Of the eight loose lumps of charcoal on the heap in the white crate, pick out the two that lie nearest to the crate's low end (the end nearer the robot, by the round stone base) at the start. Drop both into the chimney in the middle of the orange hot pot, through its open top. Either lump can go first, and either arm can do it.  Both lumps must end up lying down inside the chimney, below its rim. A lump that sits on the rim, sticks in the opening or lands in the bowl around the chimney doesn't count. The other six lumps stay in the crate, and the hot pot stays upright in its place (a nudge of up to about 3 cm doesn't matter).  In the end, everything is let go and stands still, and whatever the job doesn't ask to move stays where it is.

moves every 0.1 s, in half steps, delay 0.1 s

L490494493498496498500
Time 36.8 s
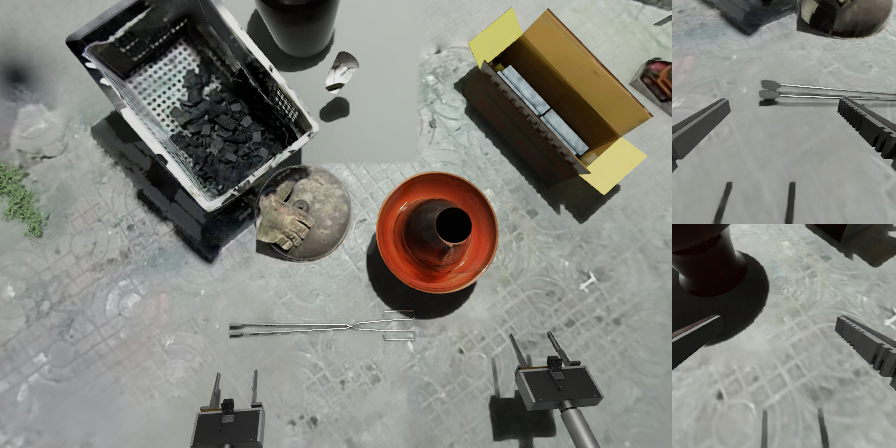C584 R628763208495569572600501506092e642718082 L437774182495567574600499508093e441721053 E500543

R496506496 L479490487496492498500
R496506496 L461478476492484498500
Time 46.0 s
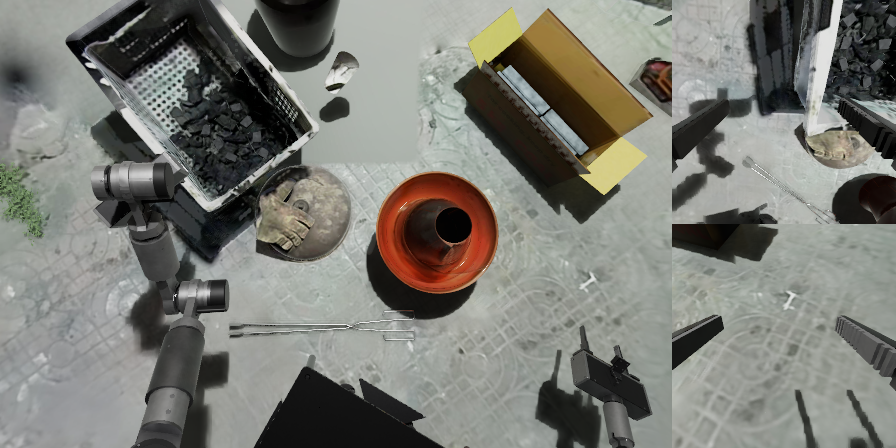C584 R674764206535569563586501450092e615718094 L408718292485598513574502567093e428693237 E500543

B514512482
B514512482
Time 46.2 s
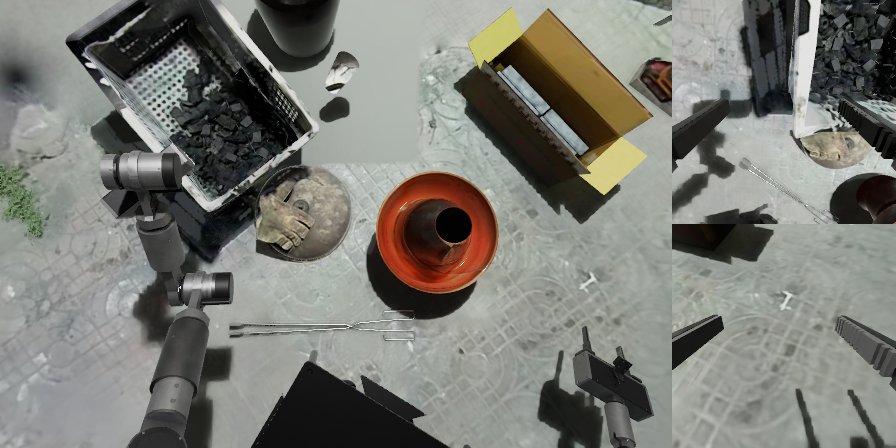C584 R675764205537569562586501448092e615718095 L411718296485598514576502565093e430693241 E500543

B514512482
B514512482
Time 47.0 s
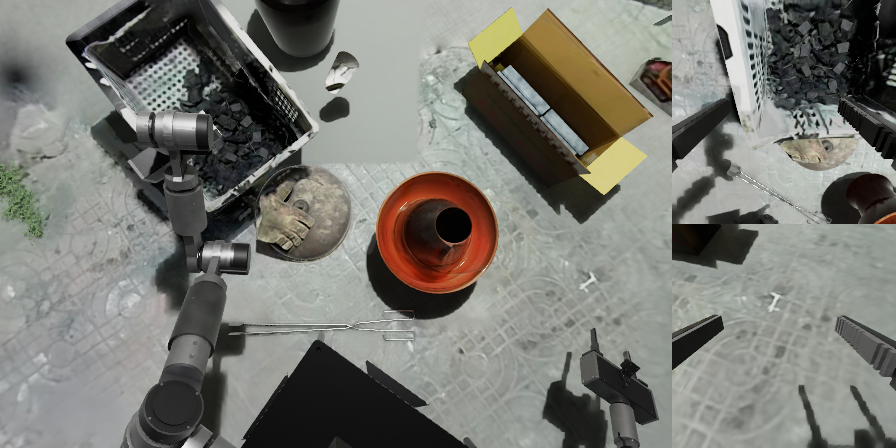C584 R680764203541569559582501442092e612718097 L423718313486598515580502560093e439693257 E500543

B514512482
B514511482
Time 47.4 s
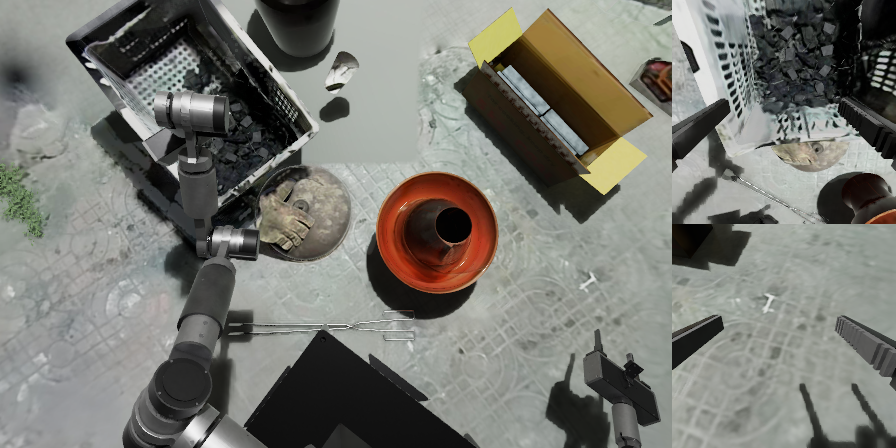C584 R683764202543569558580501439092e611718099 L430718321487598515582502557093e443693264 E500543

B514511482
B511508487
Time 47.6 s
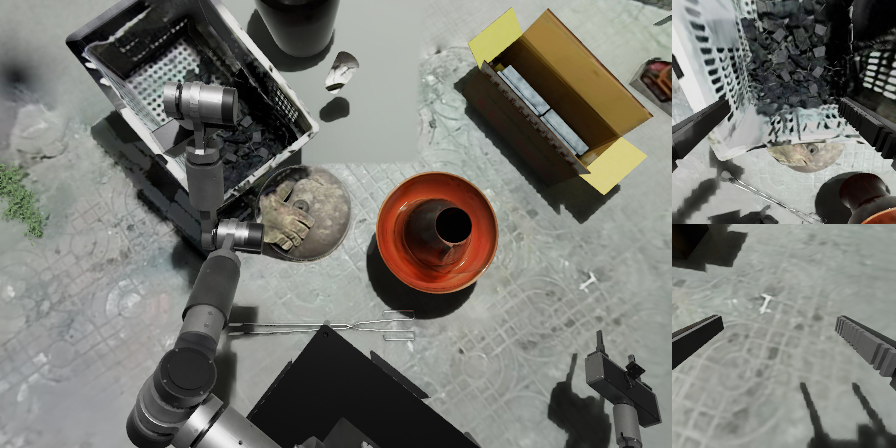C584 R684764202544569557578501438092e610718099 L433718325487598515583502556093e445693268 E500543

B507505493
hold
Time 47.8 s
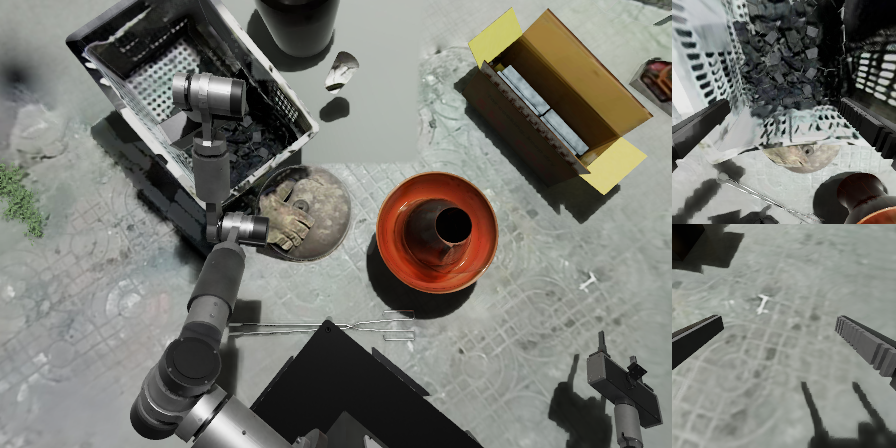C584 R685764201545569556578501437092e609718100 L436718328487598516584502554093e447693271 E500543

hold
hold
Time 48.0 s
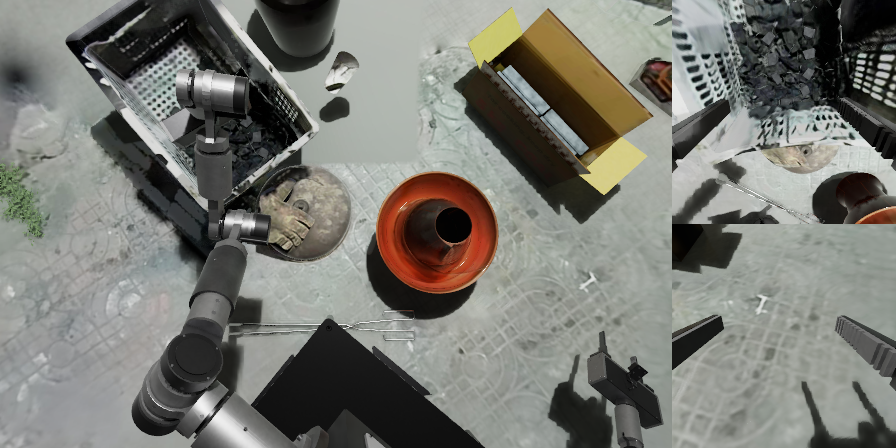C584 R685764201545569556577501437092e609718100 L437718329487598516584502554093e448693271 E500543

hold
L500512500499498498500
L500522497497498497500
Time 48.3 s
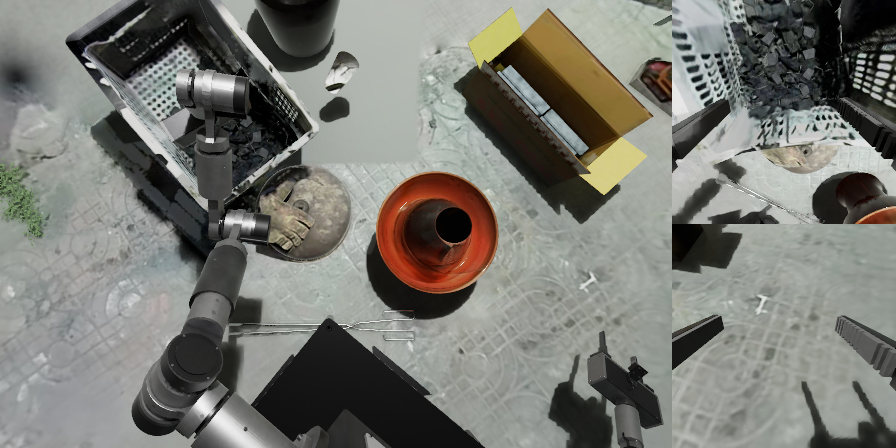C584 R685764201545569556577501437092e609718100 L437718329487598515584502554093e448693271 E500543

L501542494493496495490
L501562494488494492490
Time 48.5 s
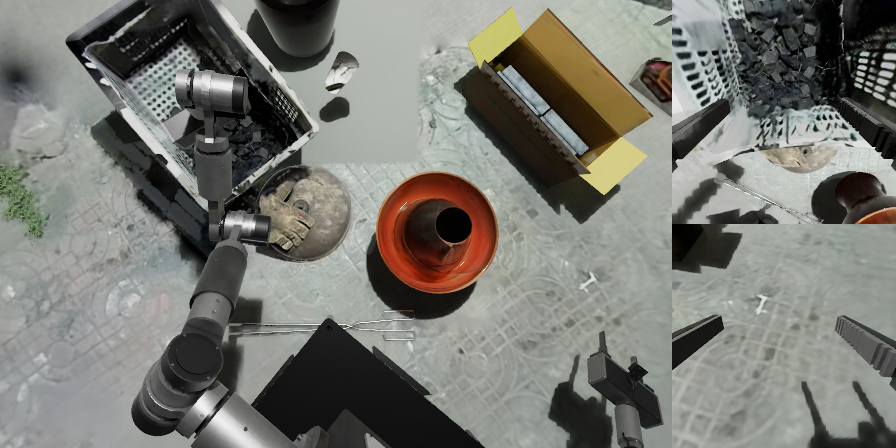C584 R685764201545569556577501437092e609718100 L437721329489598514584502555090e448694271 E500543

L502584490485492489485
L504598489484490484488
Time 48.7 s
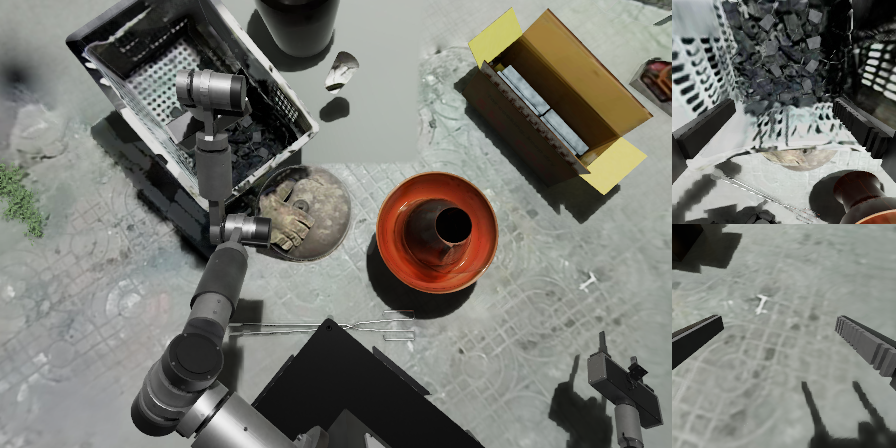C584 R685764201545569556577501437092e609718100 L437729328492599509582502557080e448696269 E500543

L503606487482490484483
L504608489482490484488
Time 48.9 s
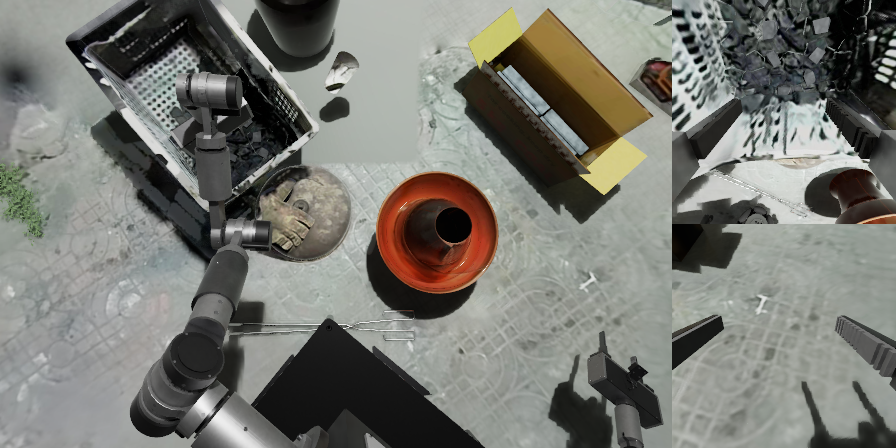C584 R685764201545569556577501437092e609718100 L437740327498600502580501560068e448698267 E500543

L505596491488492489492
L504586492493496495500
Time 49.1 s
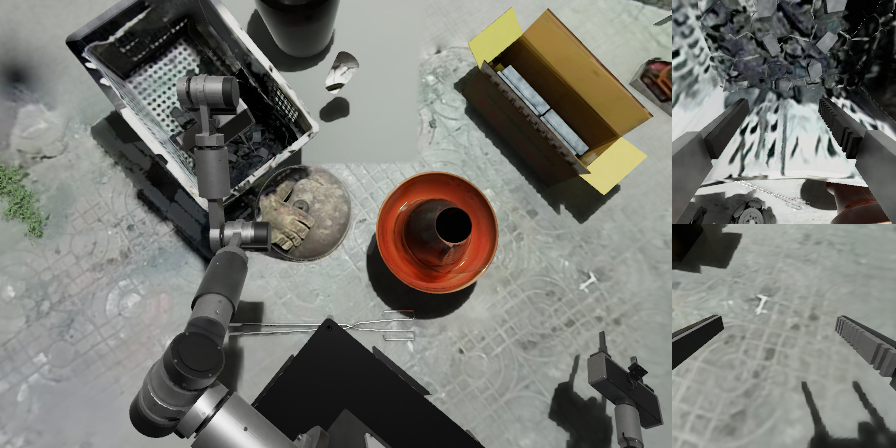C584 R685764201545569556577501437092e609718100 L438752326503600496578500563059e447699266 E500543

L504584492
L502584493
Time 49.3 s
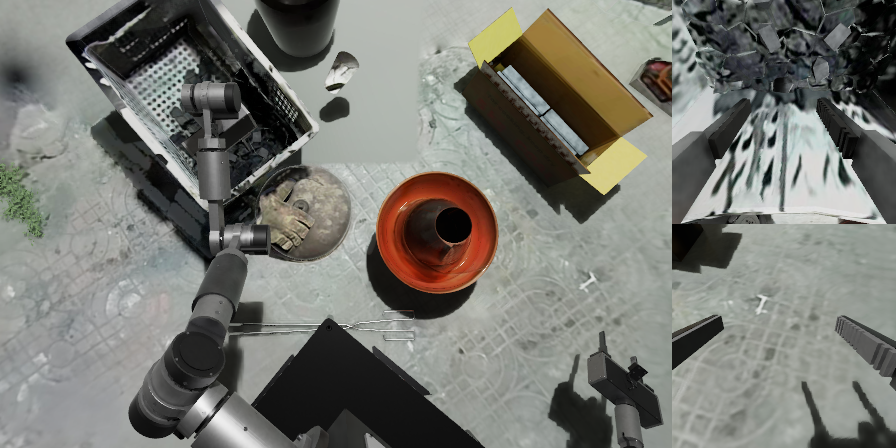C584 R685764201545569556577501437092e609718100 L438761325505600494577500563057e447700264 E500543

L502576493
L503568495
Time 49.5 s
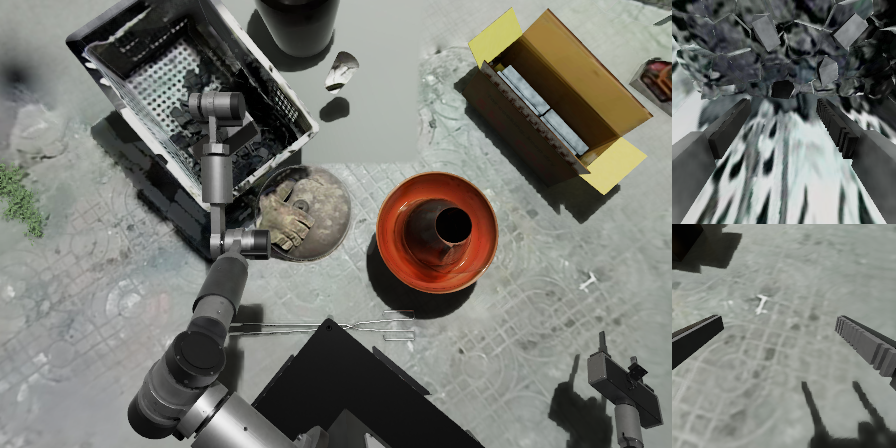C584 R685764201545569556577501437092e609718100 L438770325505600494577500563057e447702262 E500543

L503548497
L502528496
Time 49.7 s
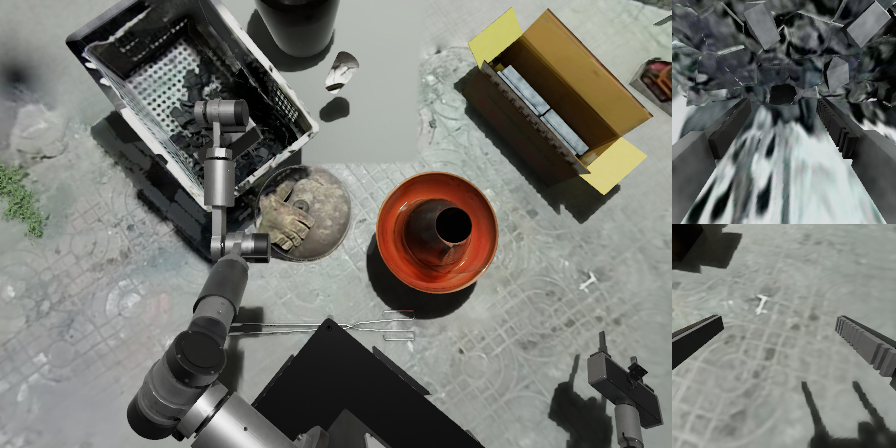C584 R685764201545569556577501437092e609718100 L438776324505600494577500564057e446703261 E500543

L500514497
L502504499
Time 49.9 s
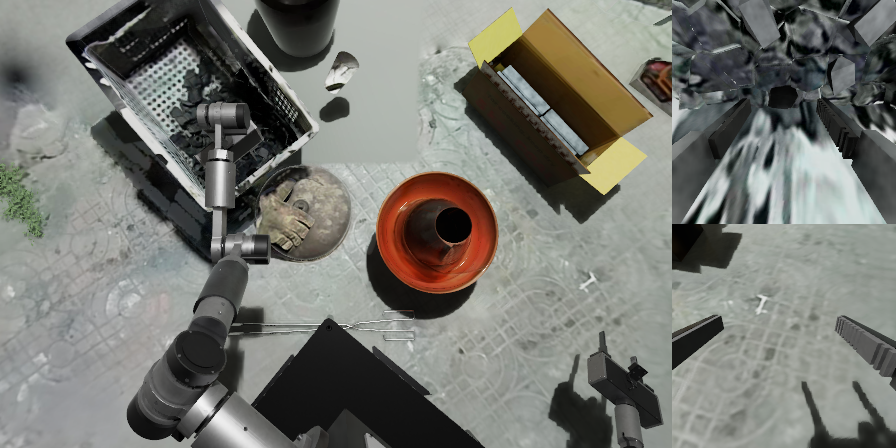C584 R685764201545569556577501437092e609718100 L438779324505600494577500564057e446703260 E500543

hold
hold
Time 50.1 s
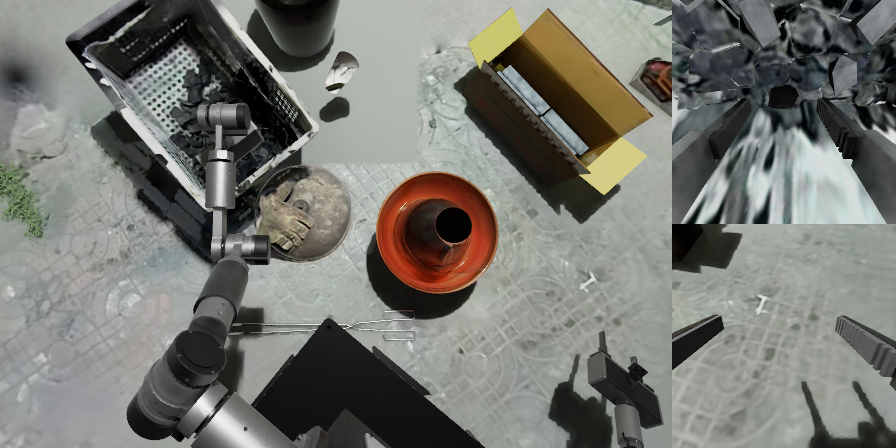C584 R685764201545569556577501437092e609718100 L439779324505600494577500564057e446704260 E500543

L500510497
L499520496
L502530496
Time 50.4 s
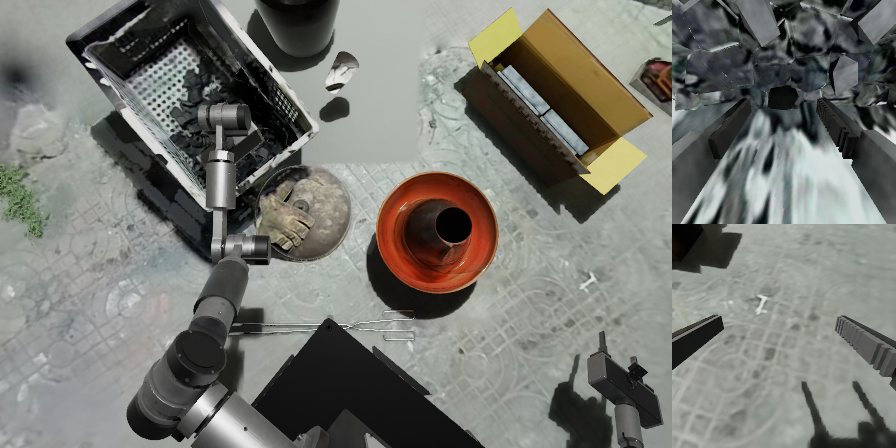C584 R685764201545569556577501437092e609718100 L439780323505600494577500564057e446704260 E500543

L503536495
L502534496
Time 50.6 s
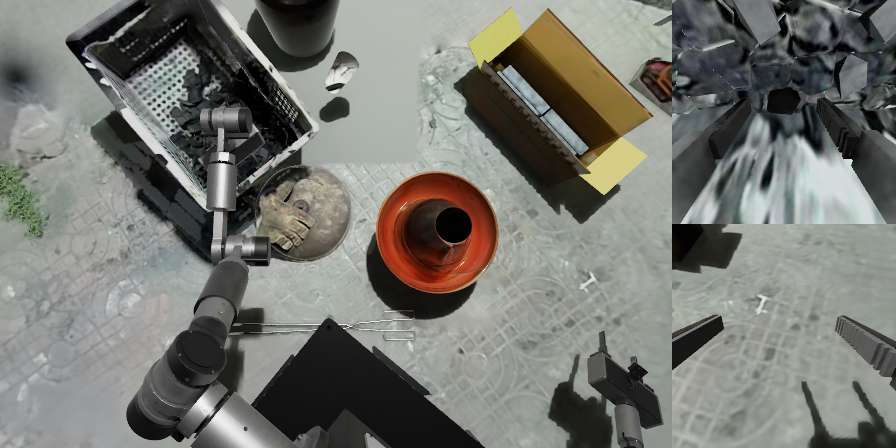C584 R685764201545569556577501437092e609718100 L439784323505600494577500564057e446704259 E500543

L500532497
L502528499
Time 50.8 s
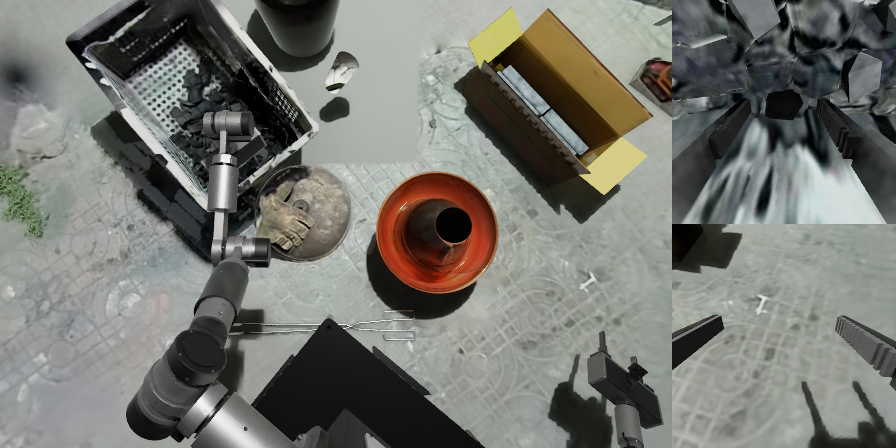C584 R685764201545569556577501437092e609718100 L439787323505600494577500564057e446704259 E500543

L502524499
L502512499502500499460
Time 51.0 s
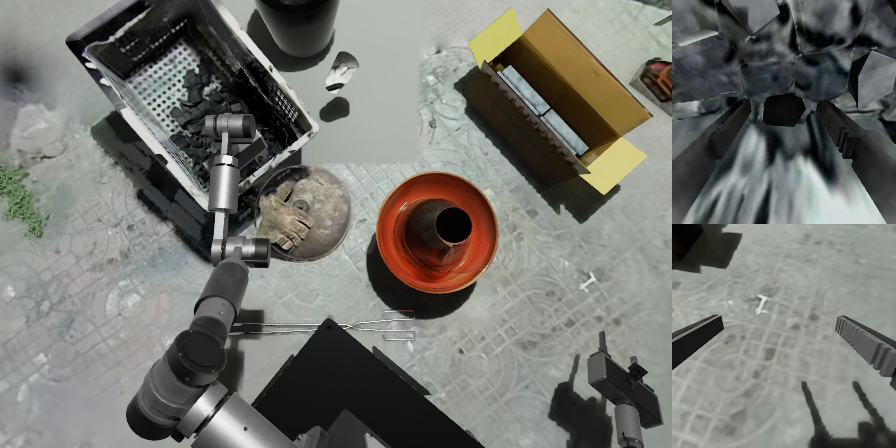C584 R685764201545569556577501437092e609718100 L439791322505600494577500564057e446705259 E500543

L500502500502500499460
L500500500500500500460
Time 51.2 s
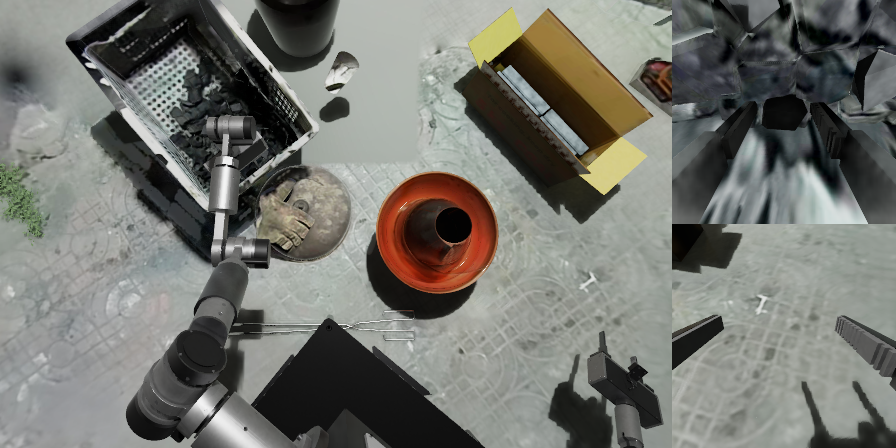C584 R685764201545569556577501437092e609718100 L439791322505600494577500564041e446705259 E500543

L500500500500500500465
L500500500500500500465
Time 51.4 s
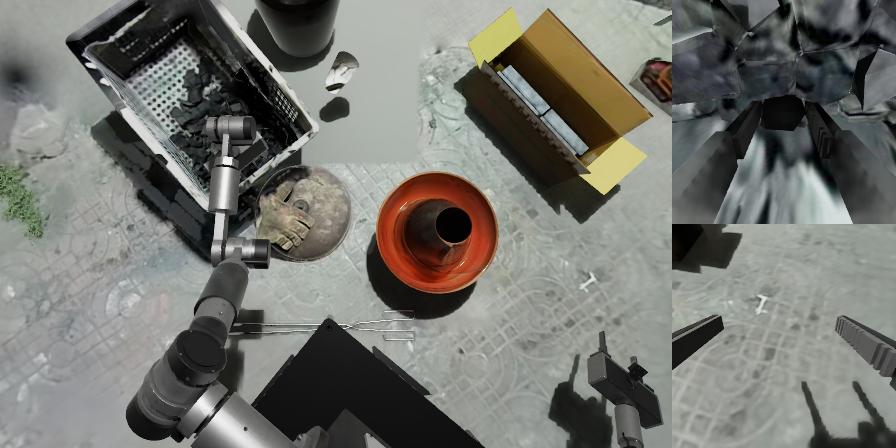C584 R685764201545569556577501437092e609718100 L439791322505600494577500564036e446705258 E500543

L499500498500500500465
hold
hold
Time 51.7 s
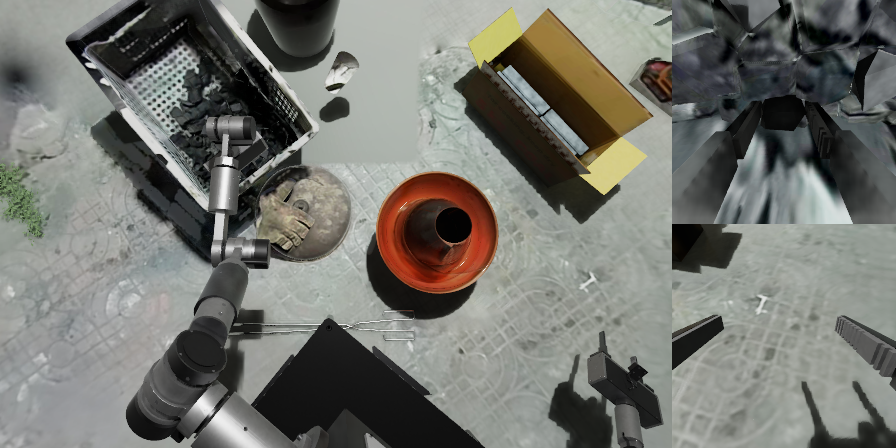C584 R685764201545569556577501437092e609718100 L439791322505600494577500564036e446705258 E500543

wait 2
L501488502
L500476503
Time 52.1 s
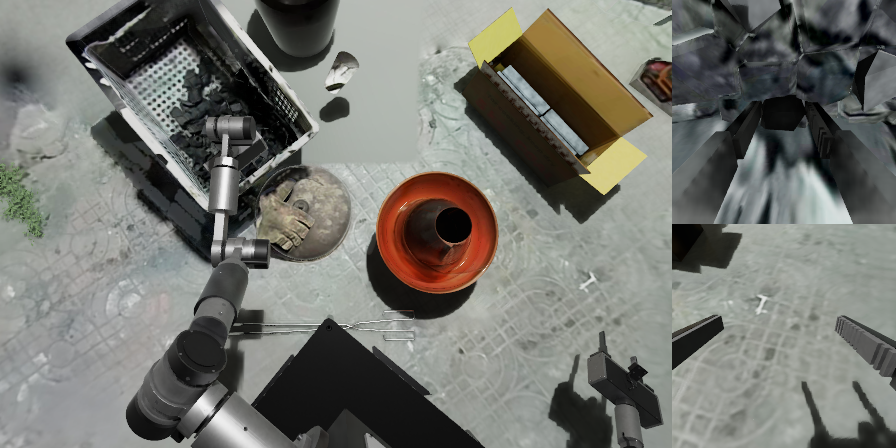C584 R685764201545569556577501437092e609718100 L439791322505600494577500564036e446705258 E500543

L497456503
L498438504
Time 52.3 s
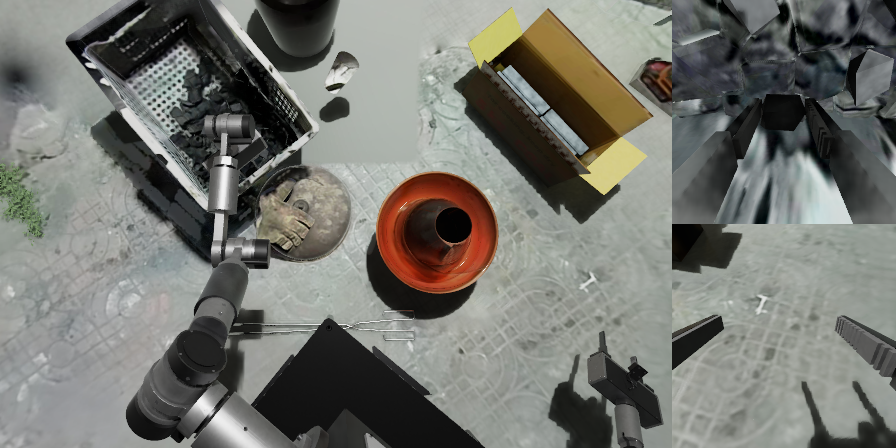C584 R685764201545569556577501437092e609718100 L439788322506600494577500564036e446705258 E500543

L502426506
L505416509500502500490
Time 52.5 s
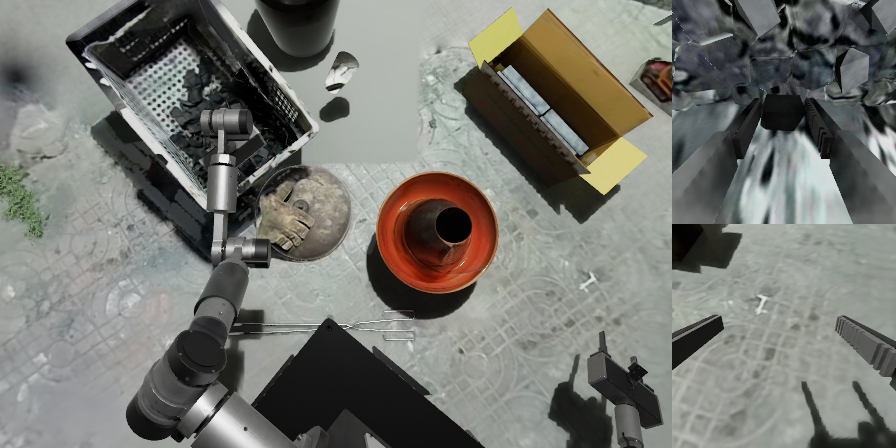C584 R685764201545569556577501437092e609718100 L440780322506600494577500564036e446704259 E500543

L510398515501506502490
L515384519501506502490
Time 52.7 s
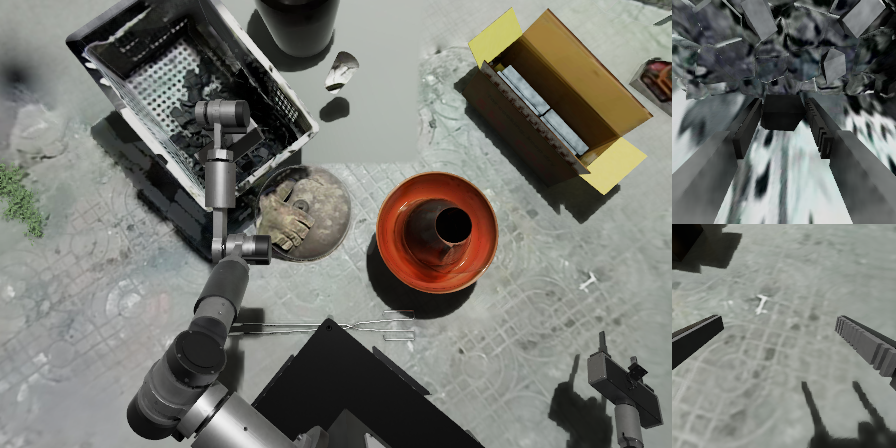C584 R685764201545569556577501437092e609718100 L440770323505600494578500563036e447703261 E500543

L517378520503506500490
L517376520503506500490
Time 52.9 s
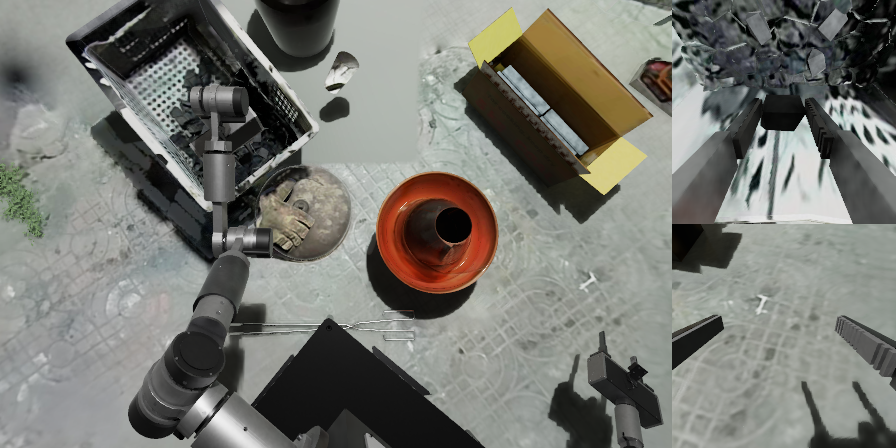C584 R685764201545569556577501437092e609718100 L442758325505600494579500561036e448700265 E500543

L526380515503508500490
L535380510503508500490
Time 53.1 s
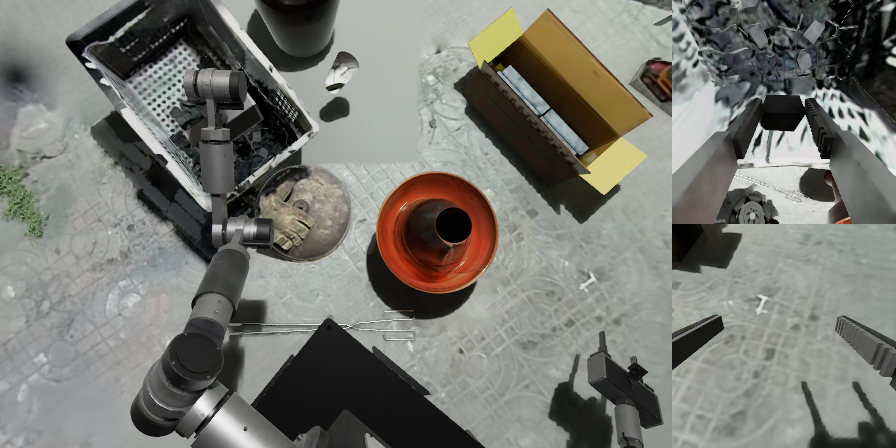C584 R685764201545569556577501437092e609718100 L444744327505600495581499559036e450695269 E500543

L550396501503508500490
L563412492503508500490
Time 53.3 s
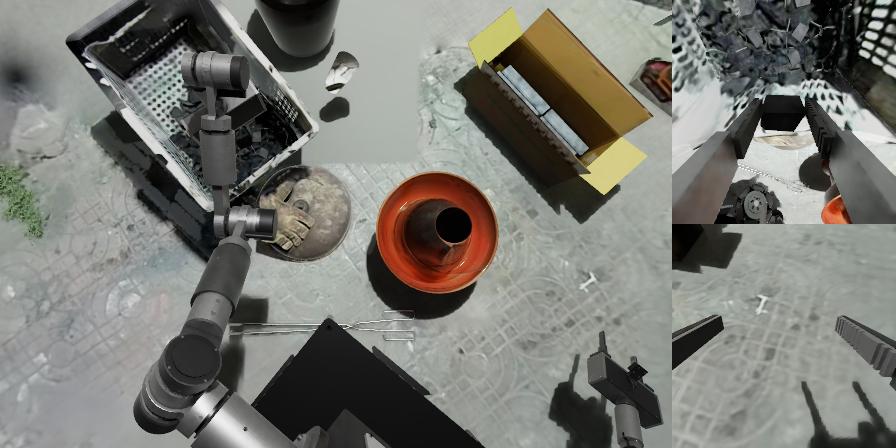C584 R685764201545569556577501437092e609718100 L448732328504600496583499556036e452691273 E500543

L579430479503510500490
L592442471504514502490
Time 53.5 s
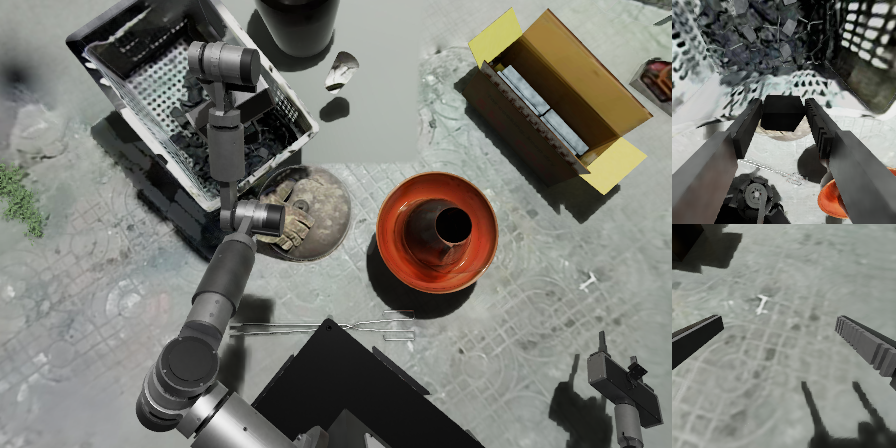C584 R685764201545569556577501437092e609718100 L455723326504600497585499553036e457688275 E500543

L605462461504516502490
L613478454504516502490
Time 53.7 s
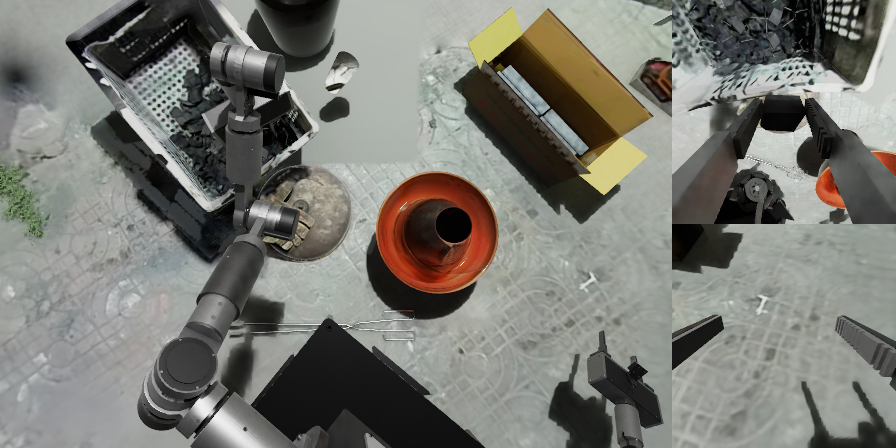C584 R685764201545569556577501437092e609718100 L466717323503600498587499549036e464687275 E500543

L616490449504514502490
L616496446504514502490
